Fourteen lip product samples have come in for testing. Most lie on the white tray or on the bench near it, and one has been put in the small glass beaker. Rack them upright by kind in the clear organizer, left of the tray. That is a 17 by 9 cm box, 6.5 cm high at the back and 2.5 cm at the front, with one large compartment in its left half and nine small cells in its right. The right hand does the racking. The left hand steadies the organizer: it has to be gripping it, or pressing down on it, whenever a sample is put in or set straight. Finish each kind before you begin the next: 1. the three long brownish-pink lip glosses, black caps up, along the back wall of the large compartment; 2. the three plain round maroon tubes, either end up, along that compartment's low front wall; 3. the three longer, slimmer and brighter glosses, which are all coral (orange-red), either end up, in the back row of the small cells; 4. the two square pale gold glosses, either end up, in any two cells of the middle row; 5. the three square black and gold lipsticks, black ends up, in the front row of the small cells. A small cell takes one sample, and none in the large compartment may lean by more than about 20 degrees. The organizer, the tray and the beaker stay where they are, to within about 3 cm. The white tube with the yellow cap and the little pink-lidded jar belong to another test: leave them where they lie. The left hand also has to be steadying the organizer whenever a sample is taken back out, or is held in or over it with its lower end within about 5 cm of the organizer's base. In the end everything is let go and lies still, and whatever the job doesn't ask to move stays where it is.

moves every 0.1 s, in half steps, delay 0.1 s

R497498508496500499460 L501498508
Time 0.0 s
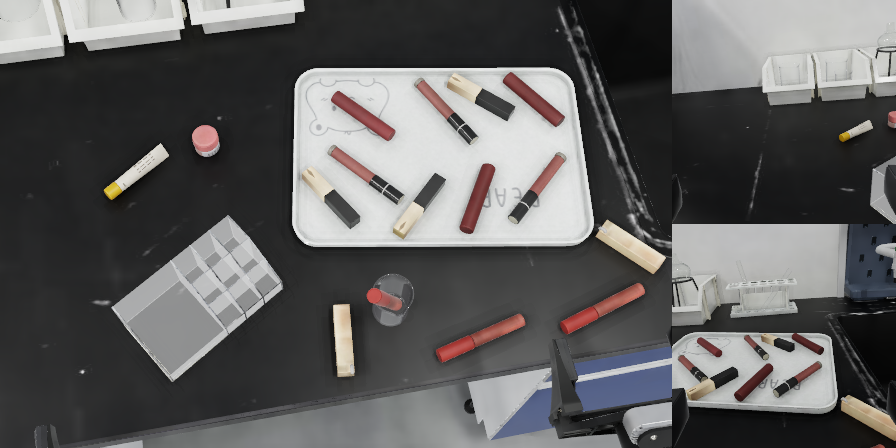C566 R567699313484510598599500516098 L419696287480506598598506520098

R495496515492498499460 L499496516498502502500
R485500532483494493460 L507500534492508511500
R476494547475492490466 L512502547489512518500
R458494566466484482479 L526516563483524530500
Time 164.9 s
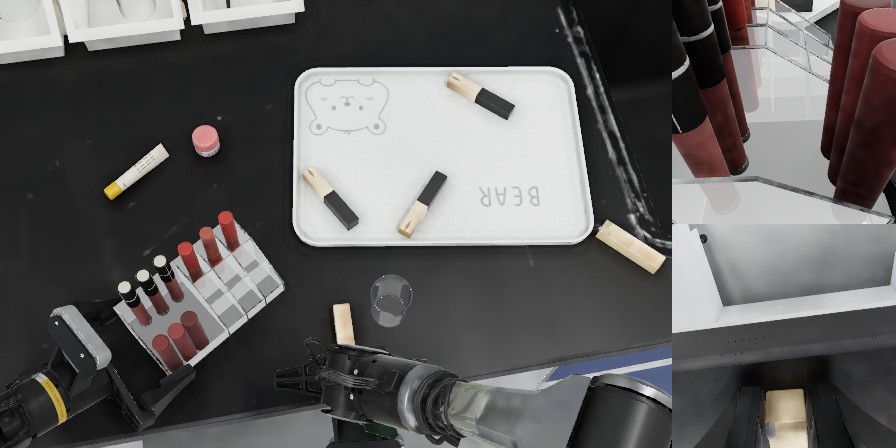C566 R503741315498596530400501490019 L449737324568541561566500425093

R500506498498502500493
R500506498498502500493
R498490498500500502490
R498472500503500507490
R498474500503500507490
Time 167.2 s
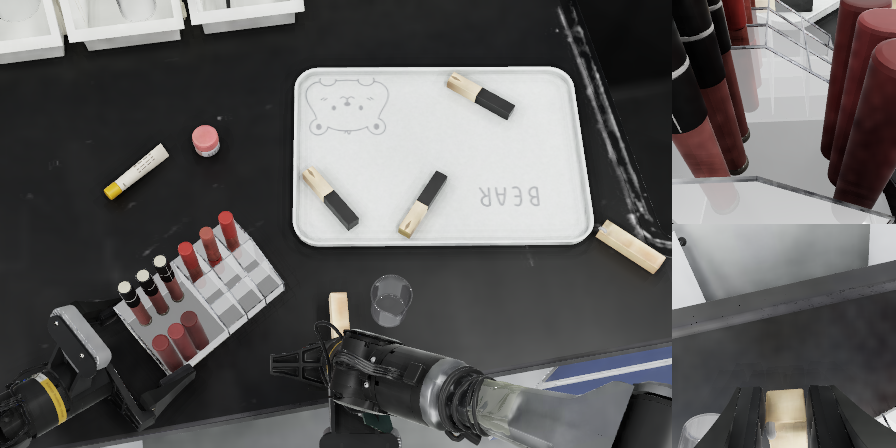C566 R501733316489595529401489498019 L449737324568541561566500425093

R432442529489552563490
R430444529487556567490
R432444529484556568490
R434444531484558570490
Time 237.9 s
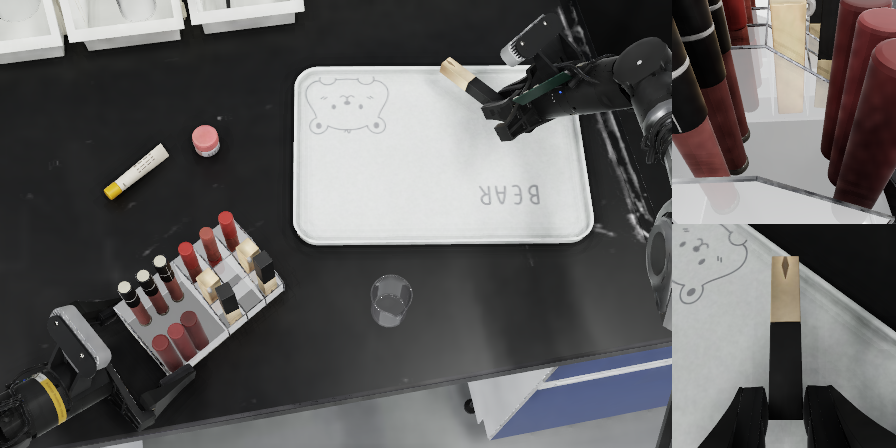C566 R547727395443576533566518573016 L449737324568541561566500425093

R415454425437550534490
R413454425437550534490
R411456424436550534490
R407458424434550531490
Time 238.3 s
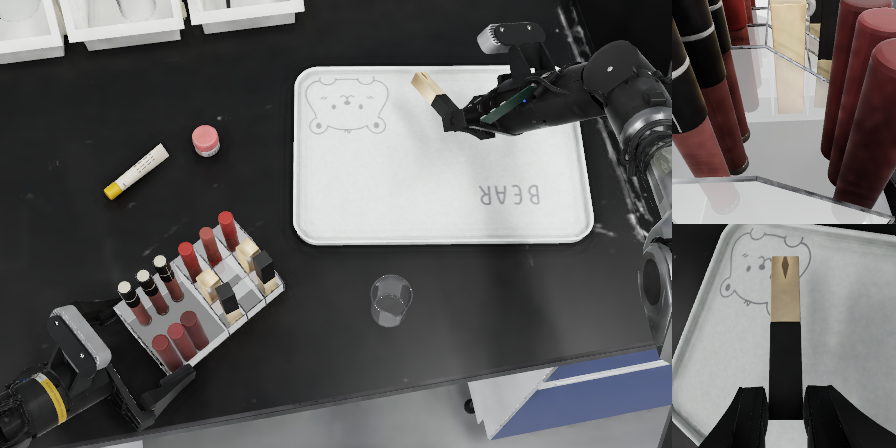C566 R533718383439575524577550540016 L449737324568541561566500425093

R405458423430550531490
R406460421430550529490
R404460419429548527490
R404462419427548524490
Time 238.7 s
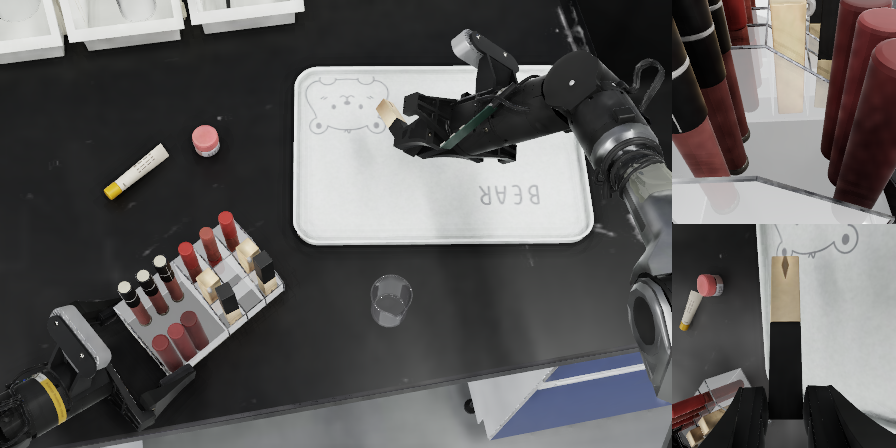C566 R518709370433573515573568497016 L449737324568541561566500425093

R402462419425546522490
R400464418423544522490
R398464418422542519490
R399464416420542517490
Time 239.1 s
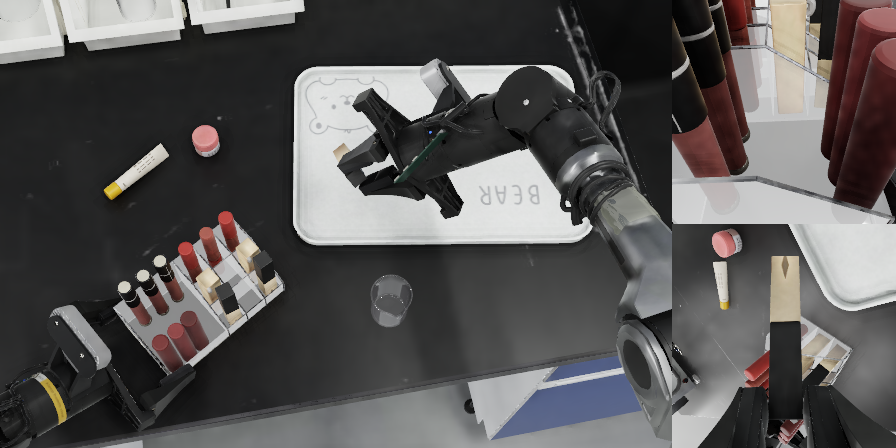C566 R502700356428570505559565452016 L449737324568541561566500425093

R399466416419540513490
R396466418419538511490
R404472429426530508490
R415480439434526505490
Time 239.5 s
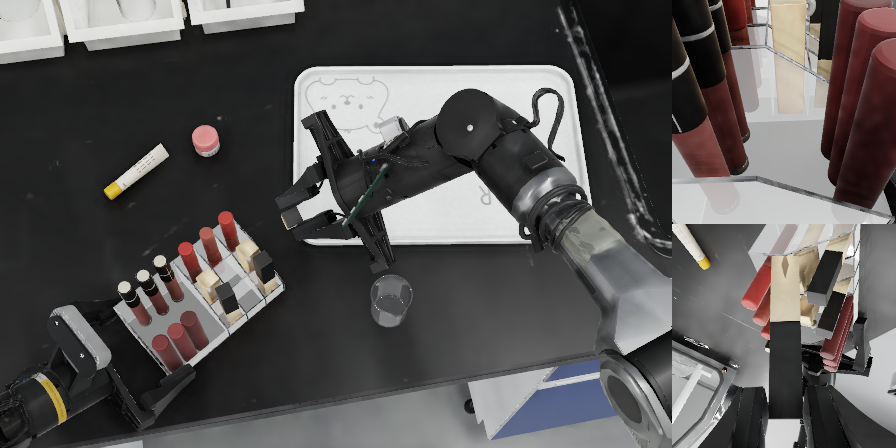C566 R486694341425566493542539418016 L449737324568541561566500425093

R438496459449516502490
R456514474462510500490
R473522493478506500490
R483524505486504502490
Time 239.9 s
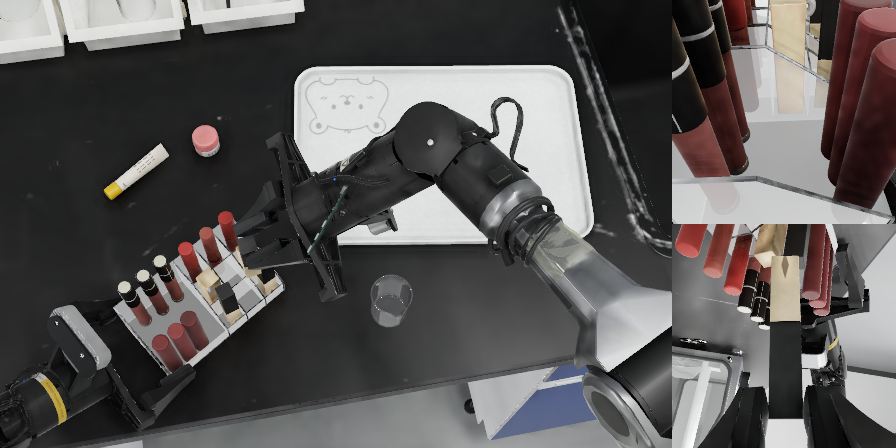C566 R477690332424562484534517407016 L449737324568541561566500425093

R486520510492502501490
R488520512494502501490
R490520512494502501490
R490520511
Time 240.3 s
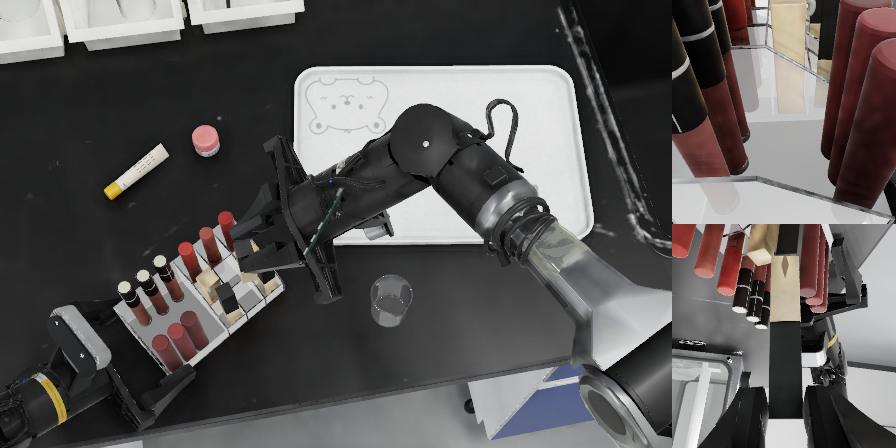C566 R476691332423562483533515407016 L449737324568541561566500425093

R492516509
R495506507
R497500506
R499498506
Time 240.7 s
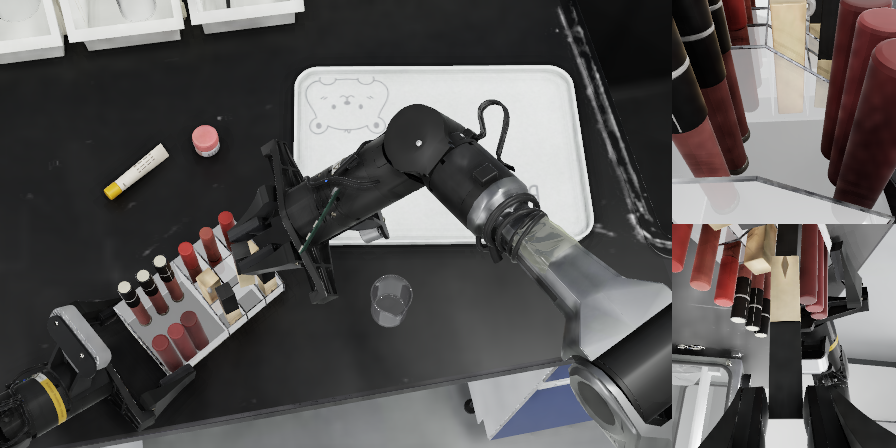C566 R475693332423562481533512406016 L449737324568541561566500425093

R499498504
hold
hold
R497518506498502498490
R492534509495502493490
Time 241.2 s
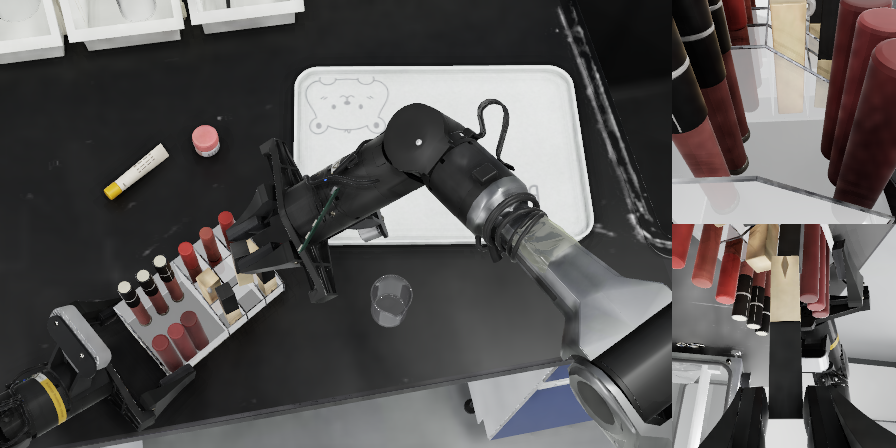C566 R475693333423561481533512406016 L449737324568541561566500425093

R487560514491502490490
R485578516490502486490
R488572510492502488490
R493558503495502491490
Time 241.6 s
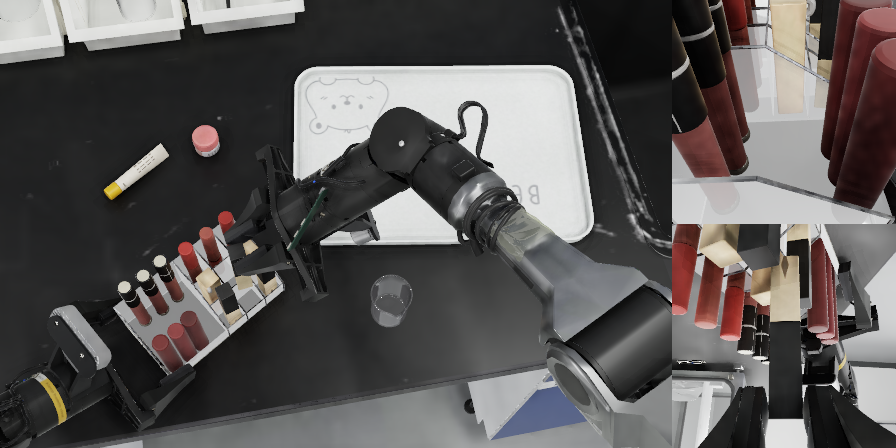C566 R473703336425564480532507405016 L449737324568541561566500425093

R498532498
R503514494
R504508490
R504506488
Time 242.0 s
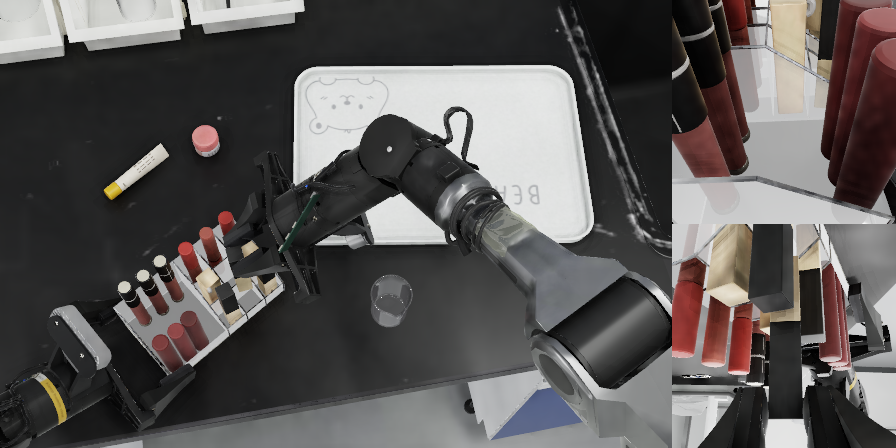C566 R472708337426565481530506405016 L449737324568541561566500425093

R504506488
R504506488
R504504490
R503500494
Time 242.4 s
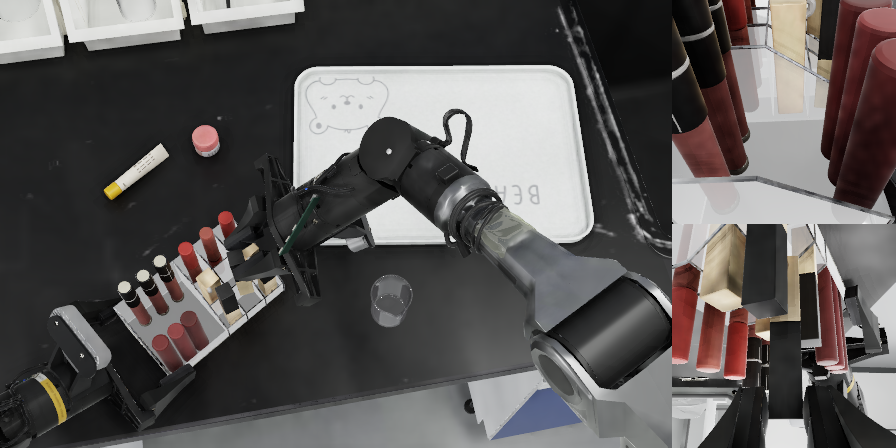C566 R472709336427565480531505405016 L449737324568541561566500425093

R503498496
R500496498
R500496498
R502496498
R502496498
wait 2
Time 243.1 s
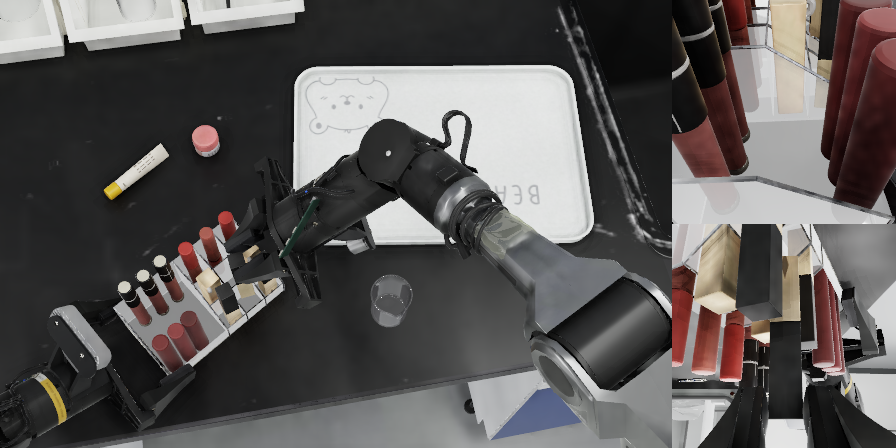C566 R473709336427566480531505405016 L449737324568541561566500425093

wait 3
R498510502498498500490
R495520505496498499490
R492528509494498497490
R490538511494498497490
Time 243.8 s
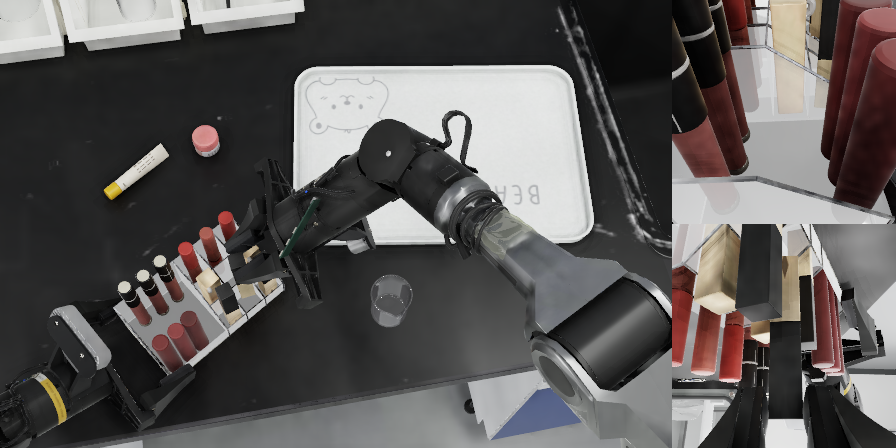C566 R473709336428566479531505405016 L449737324568541561566500425093

R493542505
R500544500500500502490
R500534498
R500526500503502505490
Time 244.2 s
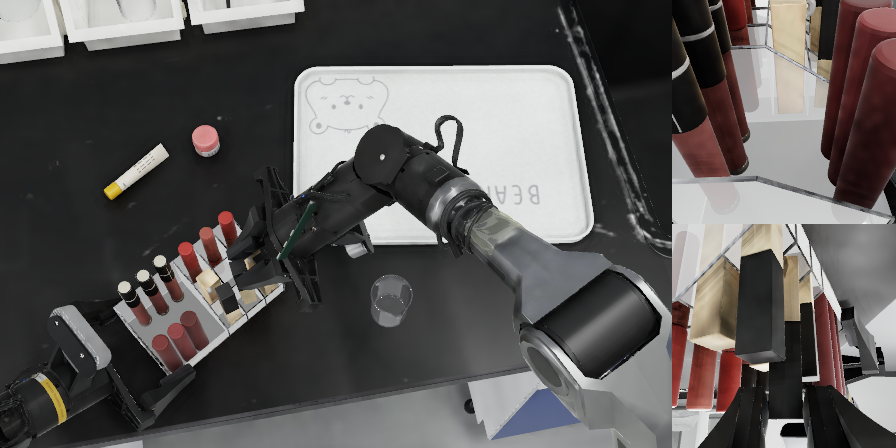C566 R472715336428566478533504406016 L449737324568541561566500425093

R500520502
R498514502
R498506502
R498504502
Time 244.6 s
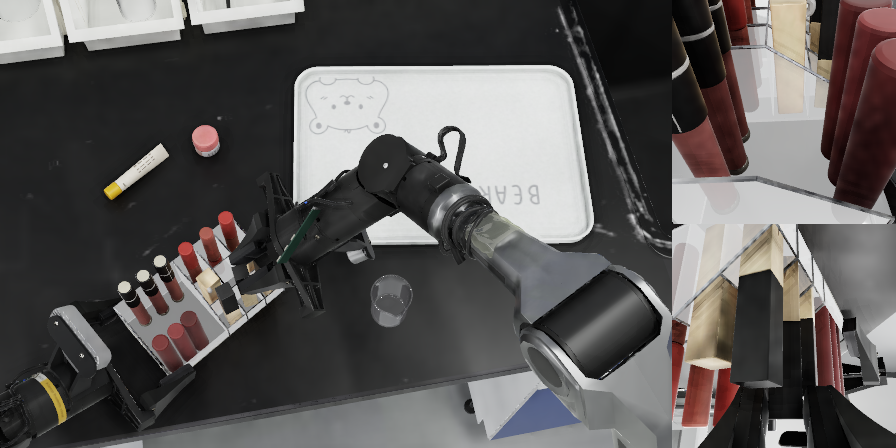C566 R473717336428566479533506406016 L449737324568541561566500425093

R498504502
R498504502
R498504502
R498504502
hold
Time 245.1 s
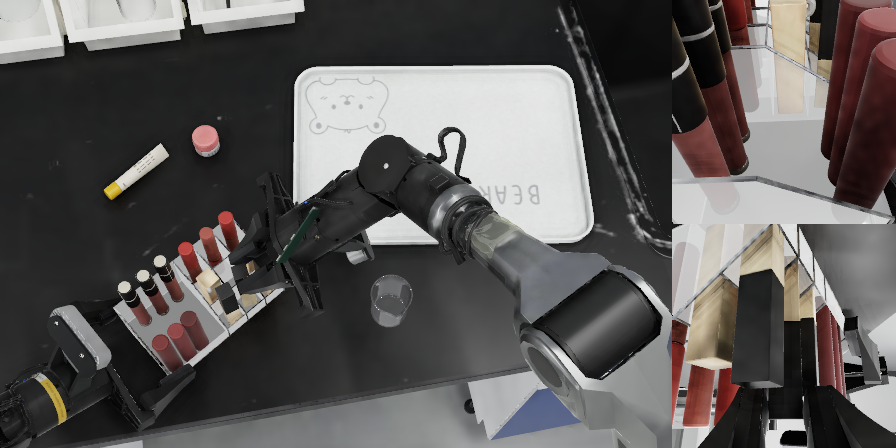C566 R473717336427565479532506406016 L449737324568541561566500425093

hold
hold
hold
hold
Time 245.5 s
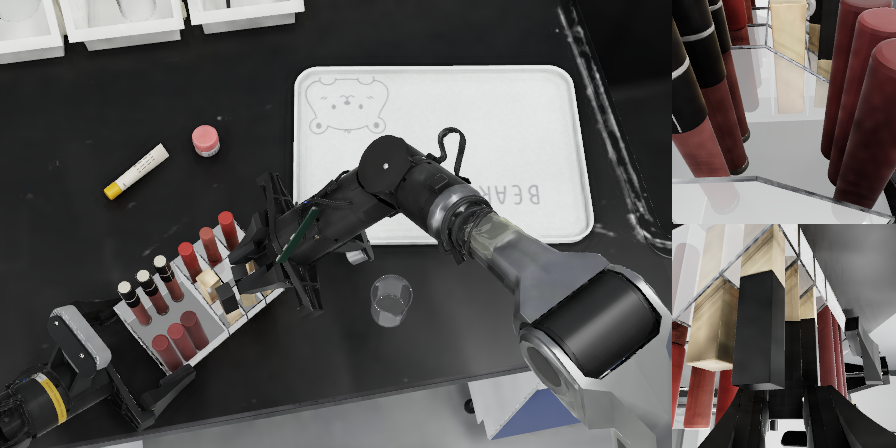C566 R473717336427565479532506405016 L449737324568541561566500425093

hold
hold
hold
R500498500500500500514
R500498500500500502506
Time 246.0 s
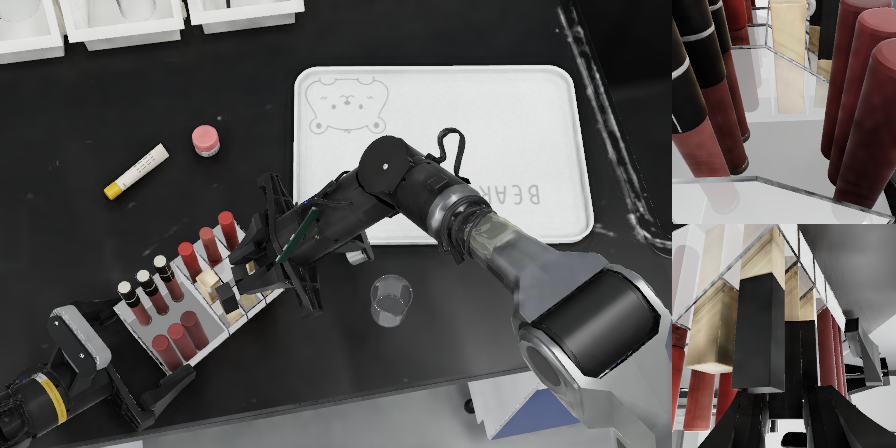C566 R473718336427565479532505405017 L449737324568541561566500425093

hold
hold
hold
hold
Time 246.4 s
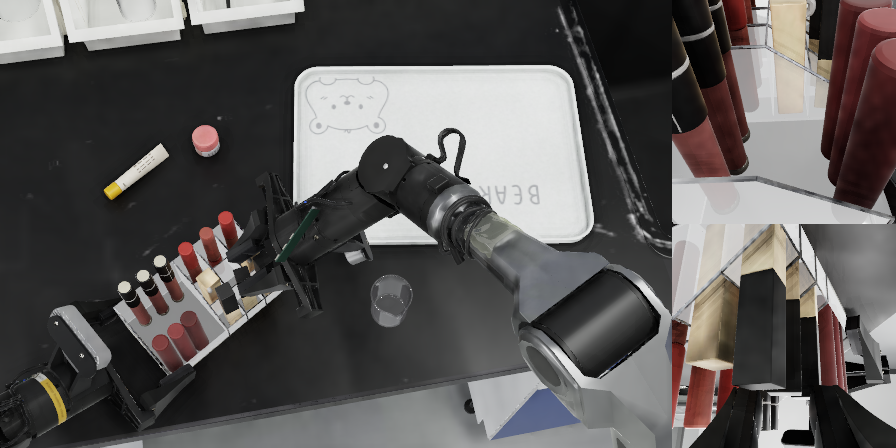C566 R472717336427565479532506405022 L449737324568541561566500425093

R510486504
R517472505500500498500
R529456509
R537440510500502498500
R557432510502510500500
R577432511502520502500
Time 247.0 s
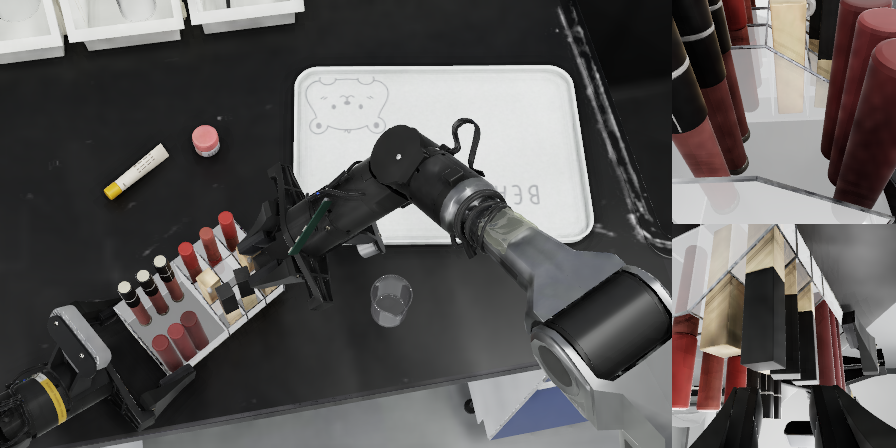C566 R476713337427565480530505405022 L449737324568541561566500425093

R614442507502534502539 L500500500
R641452505500546502539 L498498498
R640464509503546505525 L498496498502500500514
R628474513505542505506 L500496498502500500505
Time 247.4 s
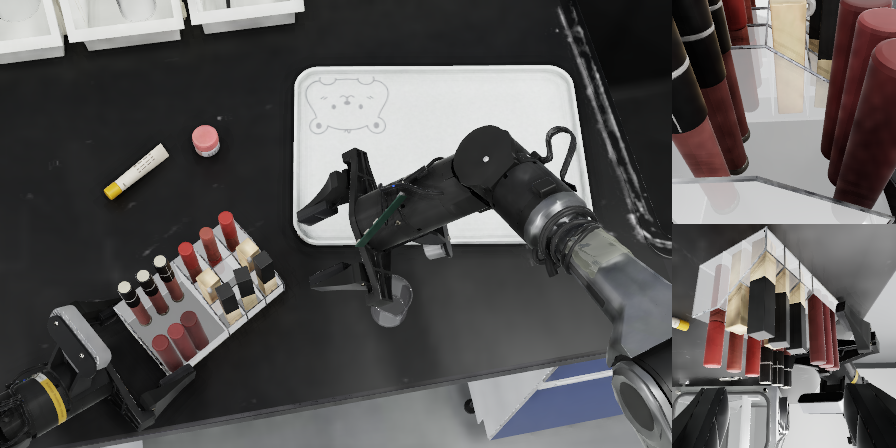C566 R495703338424565494512506401058 L449737324568541560566500425094

R595486512506528503500 L500496500
R568496507502516500500 L503478509507500495500
R536502506500506500500 L504474511507500493500
R515506505 L504474511507500493500
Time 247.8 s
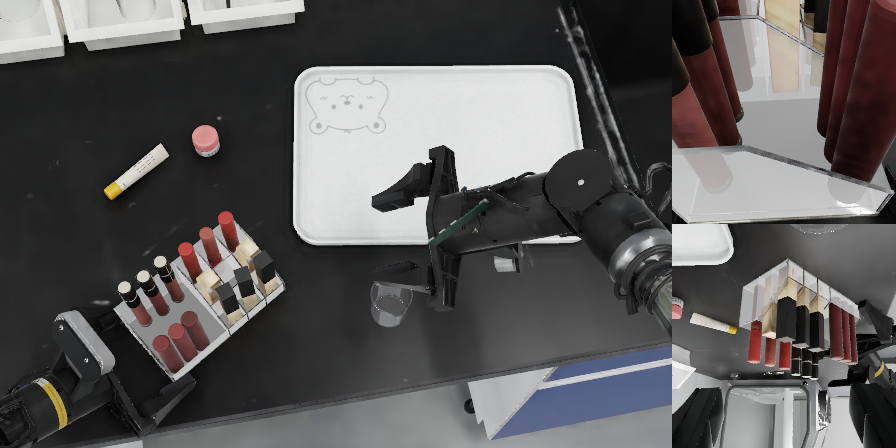C566 R510699339423563509496509400061 L448740322567546559566500425097

R506508499 L505474509507500493500
R502508498 L505476509509500493500
R502508498 L501474506509500495500
R502508498 L496478501509498497500
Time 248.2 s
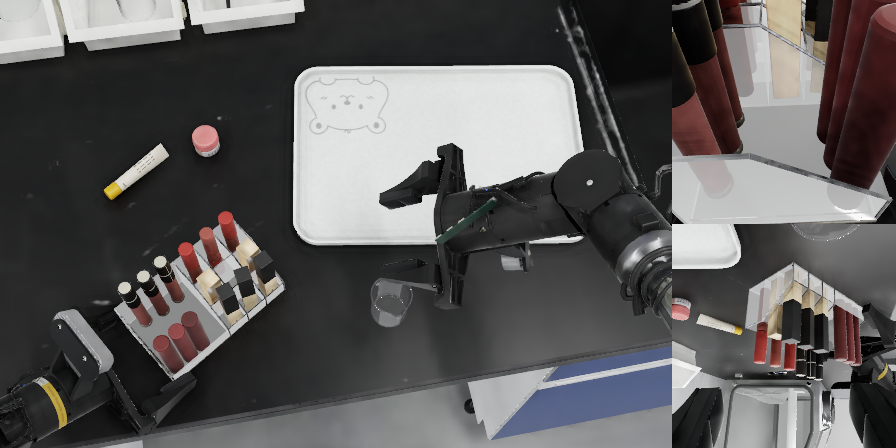C566 R512699339423563510496510401061 L449739323568544559566499425097

R500506498 L485478493504494499500
R500506498 L478480484502488498500
R500506500 L470472473502484500500
R500506500 L463466467504478501500
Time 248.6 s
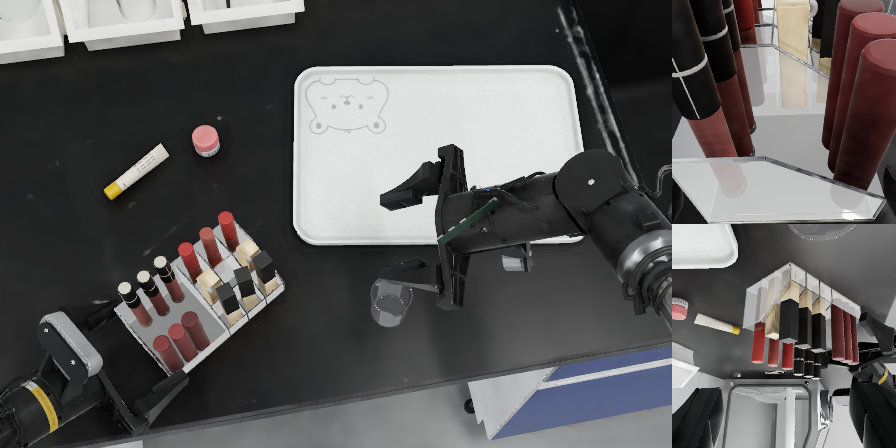C566 R512699339423563509496509400061 L446735322566542563569500428097

R500506500 L457454464508474503500
L456448462512474504500
L463456469511476506500
L471466477509482506500
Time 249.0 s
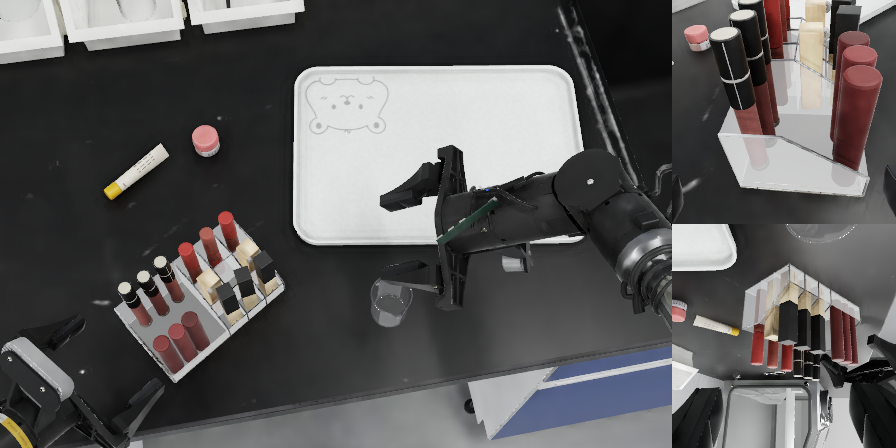C566 R512700339423563508496509400061 L439727316555539574578506438097

L484484487504490503500
L491496492500494500500
L496504497
L498508498
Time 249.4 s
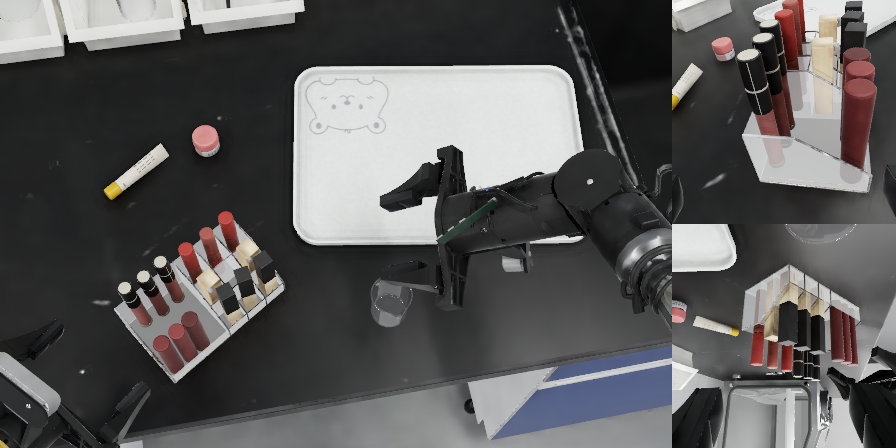C566 R512700339423563508496508400061 L437723314551537578581510442097

L498508500
L496508499
L496506499
L496506499
L498506502
L498504502
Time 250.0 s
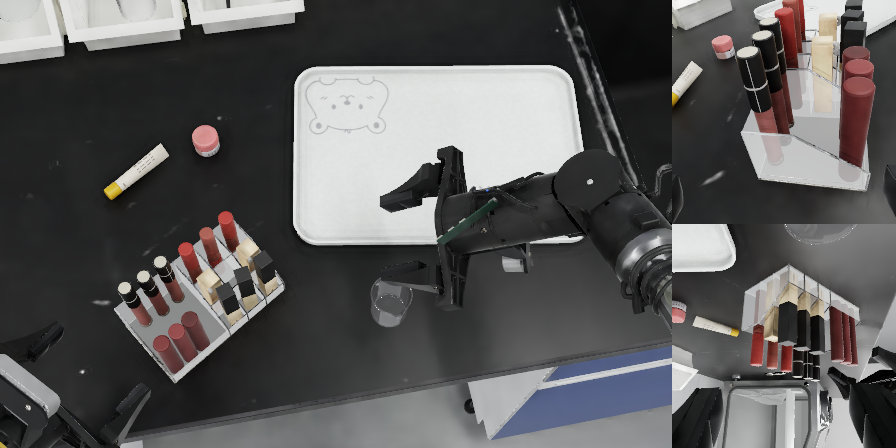C566 R512700339423563508496508400061 L437723313551537578581509443097

hold
hold
hold
hold
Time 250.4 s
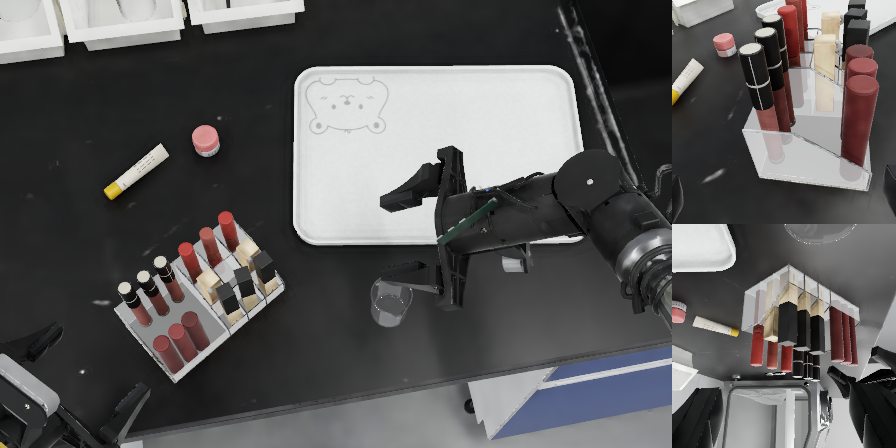C566 R512700339423563508496508400061 L437723314550538578582508443097

hold
hold
hold
hold
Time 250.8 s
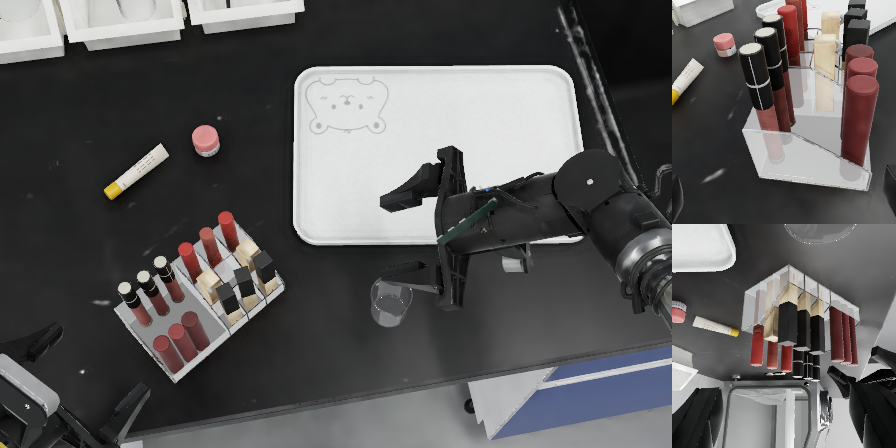C566 R512700339423563508496508400061 L437723314550538578582508443097

hold
hold
hold
hold
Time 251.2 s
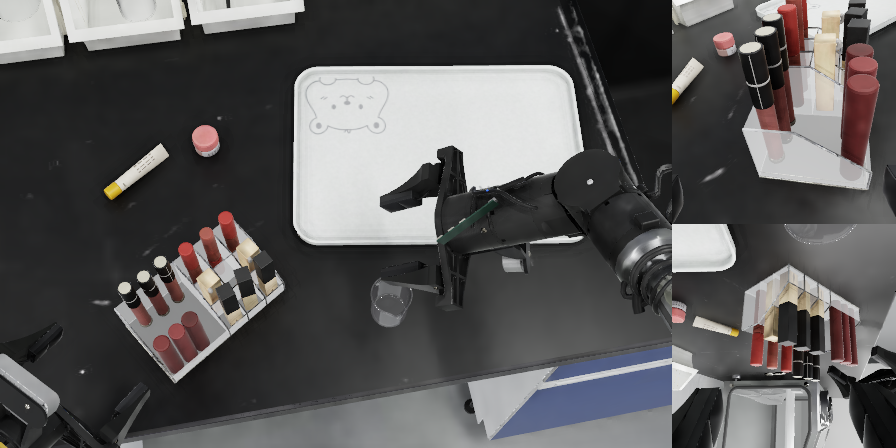C566 R512700339423563508496508400061 L437723314550538578582508443097

hold
hold
hold
hold
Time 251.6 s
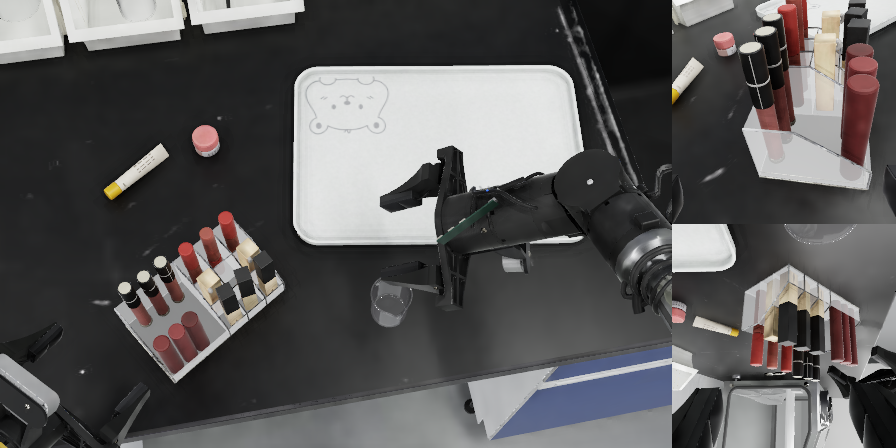C566 R512700339423563508496508400061 L437723314550538578582508443097

done
